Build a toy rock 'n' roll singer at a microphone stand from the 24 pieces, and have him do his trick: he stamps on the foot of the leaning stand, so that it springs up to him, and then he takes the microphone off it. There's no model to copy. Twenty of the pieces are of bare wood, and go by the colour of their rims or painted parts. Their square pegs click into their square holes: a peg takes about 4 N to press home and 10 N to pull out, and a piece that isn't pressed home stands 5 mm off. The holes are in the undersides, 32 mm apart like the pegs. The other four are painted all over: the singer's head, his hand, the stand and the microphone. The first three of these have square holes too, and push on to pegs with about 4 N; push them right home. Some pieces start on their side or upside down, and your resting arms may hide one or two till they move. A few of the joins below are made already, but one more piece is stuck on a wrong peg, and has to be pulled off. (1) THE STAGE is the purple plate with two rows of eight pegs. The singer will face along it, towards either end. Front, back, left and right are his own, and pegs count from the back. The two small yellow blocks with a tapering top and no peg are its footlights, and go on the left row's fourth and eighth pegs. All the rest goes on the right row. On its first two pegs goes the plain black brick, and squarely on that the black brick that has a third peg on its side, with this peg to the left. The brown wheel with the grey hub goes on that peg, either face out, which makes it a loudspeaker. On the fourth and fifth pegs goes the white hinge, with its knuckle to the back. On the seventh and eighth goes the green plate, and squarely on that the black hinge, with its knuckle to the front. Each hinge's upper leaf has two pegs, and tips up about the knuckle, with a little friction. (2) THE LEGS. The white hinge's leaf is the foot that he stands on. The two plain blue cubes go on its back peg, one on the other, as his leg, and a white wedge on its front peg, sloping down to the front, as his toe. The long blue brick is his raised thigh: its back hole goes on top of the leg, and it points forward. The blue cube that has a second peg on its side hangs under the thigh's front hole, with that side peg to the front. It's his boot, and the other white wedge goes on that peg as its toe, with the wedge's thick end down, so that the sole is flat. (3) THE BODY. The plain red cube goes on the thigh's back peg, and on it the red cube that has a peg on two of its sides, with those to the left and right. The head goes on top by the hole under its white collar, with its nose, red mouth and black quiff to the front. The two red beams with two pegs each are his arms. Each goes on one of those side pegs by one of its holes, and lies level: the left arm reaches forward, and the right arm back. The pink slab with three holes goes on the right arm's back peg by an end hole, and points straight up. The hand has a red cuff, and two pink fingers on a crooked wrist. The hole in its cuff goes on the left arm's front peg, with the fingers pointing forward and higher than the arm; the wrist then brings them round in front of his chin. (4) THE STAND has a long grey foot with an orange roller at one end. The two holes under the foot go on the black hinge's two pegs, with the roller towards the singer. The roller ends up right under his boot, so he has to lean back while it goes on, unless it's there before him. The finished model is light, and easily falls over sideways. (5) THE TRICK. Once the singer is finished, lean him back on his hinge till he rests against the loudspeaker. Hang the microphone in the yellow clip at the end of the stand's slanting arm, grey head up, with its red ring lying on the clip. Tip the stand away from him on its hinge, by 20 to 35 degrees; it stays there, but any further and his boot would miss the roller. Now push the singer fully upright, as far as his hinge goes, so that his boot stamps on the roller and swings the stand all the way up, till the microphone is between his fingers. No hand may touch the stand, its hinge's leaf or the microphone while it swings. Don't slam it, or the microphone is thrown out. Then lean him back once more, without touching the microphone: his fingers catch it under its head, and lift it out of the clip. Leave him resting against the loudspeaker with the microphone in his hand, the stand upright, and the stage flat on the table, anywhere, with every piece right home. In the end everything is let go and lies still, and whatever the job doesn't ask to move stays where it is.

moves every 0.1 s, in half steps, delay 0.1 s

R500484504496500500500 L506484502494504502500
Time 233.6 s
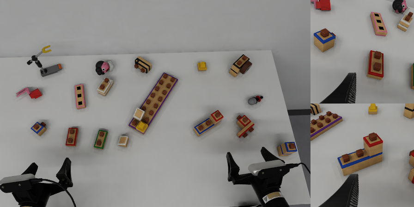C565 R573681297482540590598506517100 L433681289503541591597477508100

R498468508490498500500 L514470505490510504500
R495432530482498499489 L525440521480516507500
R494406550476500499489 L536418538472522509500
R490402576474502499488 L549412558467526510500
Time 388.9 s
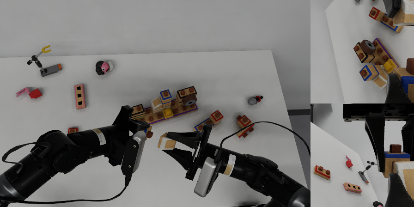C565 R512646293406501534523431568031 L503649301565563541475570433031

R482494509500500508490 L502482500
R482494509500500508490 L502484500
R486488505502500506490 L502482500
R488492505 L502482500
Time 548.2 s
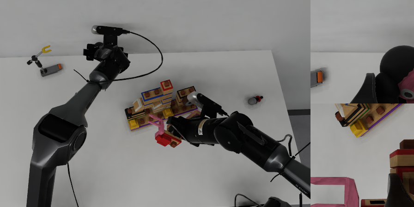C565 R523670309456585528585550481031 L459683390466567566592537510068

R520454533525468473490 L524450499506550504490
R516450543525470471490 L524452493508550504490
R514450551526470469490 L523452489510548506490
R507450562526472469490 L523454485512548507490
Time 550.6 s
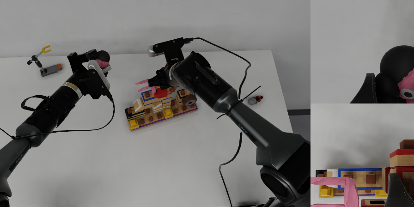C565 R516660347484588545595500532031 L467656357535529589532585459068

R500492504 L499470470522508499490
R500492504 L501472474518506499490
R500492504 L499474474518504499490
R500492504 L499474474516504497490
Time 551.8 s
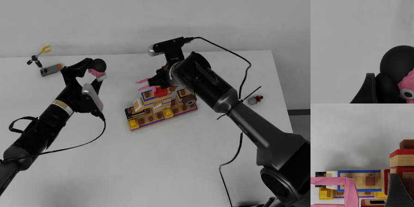C565 R516660347484587547595500532031 L466650347541516590522594474068

L500486496504500492490
L500486496504500492490
L500486496504500492490
L500484496504500492490
L500484496504500492490
L500486496504500492490
L500486496504500492490
L500486496504500492490
L500486496504500492490
L500486496504500492490
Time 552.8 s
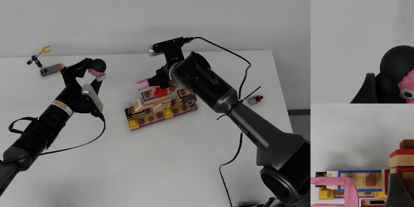C565 R516660347484587547595500532031 L466650347541515590522594475068

L500488496502500492490
L500492498502500494490
hold
hold
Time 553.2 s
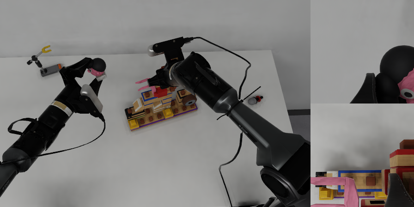C565 R516660347484587547595500532031 L466648346542512590523594476068

hold
hold
R498504500
R496510500500498500490
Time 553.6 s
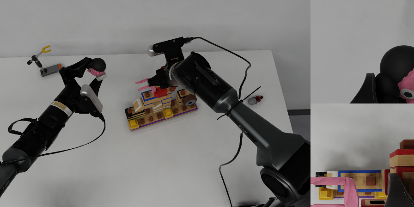C565 R516660347484587547595500532031 L466648346542512590524594476068

R496512500
R498514498
R500516496
R502516498
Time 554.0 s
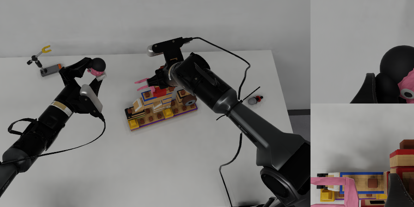C565 R515660347483586548594501533031 L466648346542512590524594476068

R502516498
R502514498
R502510498
R502506498
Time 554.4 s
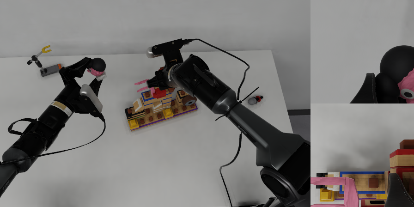C565 R515661347483586547594501533031 L466648346542512590524594476068

R502502498
R502502496
R502502498
R502502498
R502502498
R502502498
R502502498
R502502498
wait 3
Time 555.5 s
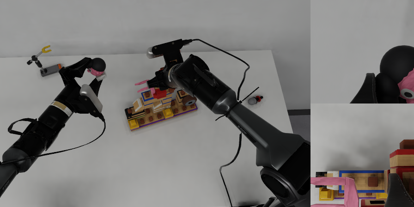C565 R515661347483587547594500533031 L466648346542512590524594476068

hold
R502530494492500498490
R505562486484502493490
R507560488486502493490
R507562486484502491490
R511572483483502489490
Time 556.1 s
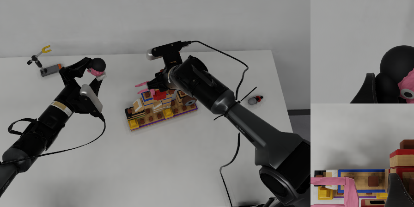C565 R515664347484587546594500533031 L466648346542512590524594476068

R513576481481502487490
R515580477479504487490
R515574477479504487490
R515574477479504487490
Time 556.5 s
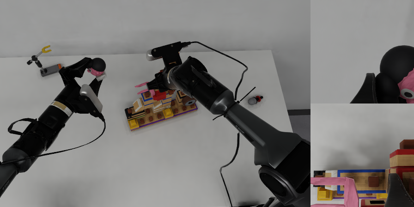C565 R515664347484587546594500533031 L466648346542512590524594476068

R511556483484502491490
R504536490490502496490
R504514496498500500490
R502492500504500502490
R502496500
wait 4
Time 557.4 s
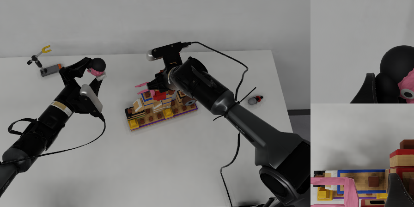C565 R515664347484587546594500533031 L466648346542512590524594476068

hold
hold
hold
L500510502502502504490
R500498498 L502520506504506510490
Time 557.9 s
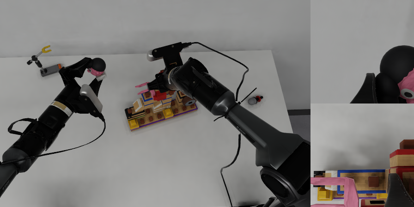C565 R516664347483587547594500533031 L466648346542512590525594476068

R500498498500500500514 L502522508513512521490
L500524506523516529490
R500490492 L500522502528518533490
R499486486494498500491 L502522500532520534490
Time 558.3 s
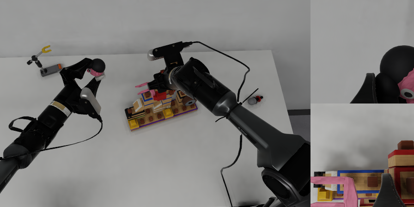C565 R516663347483586548594500533044 L465651347546508588513598485068

R503472476494498500491 L504516498523514523490
R508460466494500500495 L506510498511508515490
R481452469498488506500 L506506498504504506490
R453450476503476514500 L504508498
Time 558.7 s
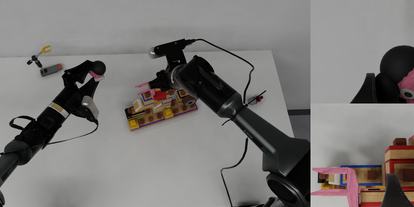C565 R516655344481585548594501534035 L465652347550504586504600493068

R433464483505466518509 L504508498
R423478486505462518509 L504508500
R418480488507462520512 L502508500
R418476488509462520508 L502508500
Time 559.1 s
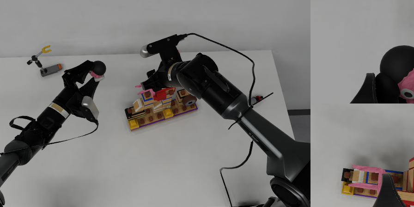C565 R506649341463580547585508551047 L465652347550503586504600494068

R420478488511462521512 L504508500
R423480486513462521509 L504508500
R424482488515464523512 L504508500
R424484488517466523508 L504508500
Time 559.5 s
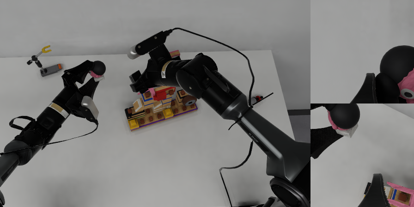C565 R494642340444570546572512569063 L465652347550503586504600494068

R426492490519468521505 L504508500
R428498493521470521500 L504508500
R436518503523476519500 L504506500
R441534509523480517500 L502504500
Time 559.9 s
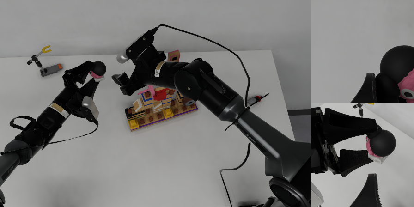C565 R484638339429554544557510581067 L465653347551504586503600493068

R459536510514488511500
R467538510506494504500
R473536511
R473538511
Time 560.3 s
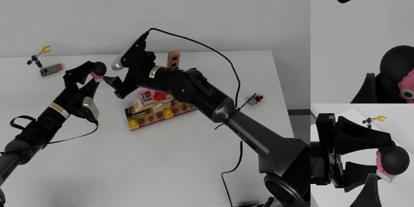C565 R479641341424547545553505585067 L465653347551504586503600493068

R475538511498498500500
R478532509
R480526509
R482526507
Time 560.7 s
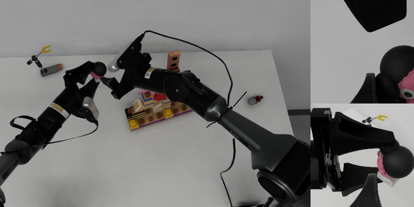C565 R476645342424546545552504585067 L465653347551504586503600493068

R480526507
R482522507
R486516505
R488512503
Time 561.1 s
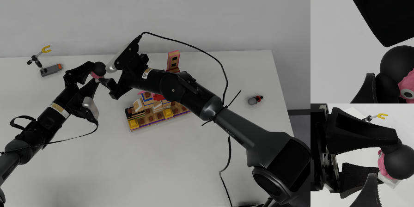C565 R475647343424547545552504585067 L465653347551504586503600493068

R490512502
R490512502
R490512502
R492512502
R492512502
R492514502
R492514502
R492512502
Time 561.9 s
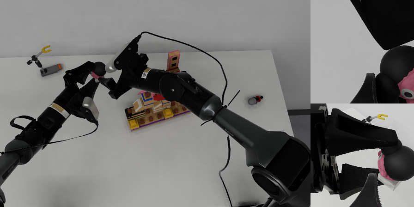C565 R474647343424547545552504585067 L465653347551504586503600493068

R492512502
R492514502
R492514502
R480522507
R469532515
R459538518
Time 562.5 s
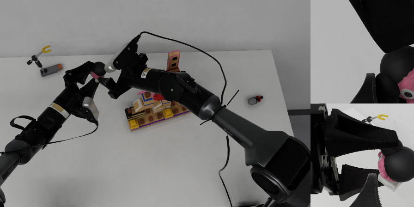C565 R473648344424547545552504585067 L465653347551504586503600493068

R459538518
R469530513
R473524511
R473524511494502502500
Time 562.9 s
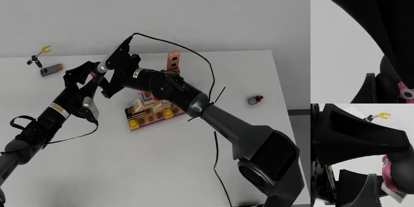C565 R469652346424547544552504585067 L465653347551504586503600493068

R473522511494502502500
R478524509
R484522507
R488518503
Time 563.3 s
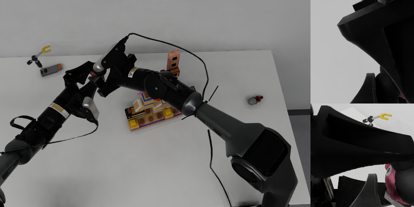C565 R466654348424547545553505585067 L465653347551504586503600493068

R490514502
R496504500
R500496500498498500500
hold
